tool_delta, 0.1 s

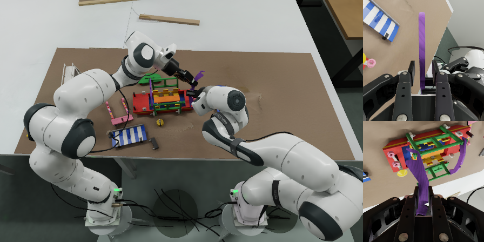R 65 853 587, -38 72 58, -91 -39 -10, 19. L 72 833 631, 78 58 -22, 37 -72 -59, 30. Camera 1126, 2 89 46, 100 -2 0

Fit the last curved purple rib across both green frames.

R500500500500500500481 L498500499500500500499
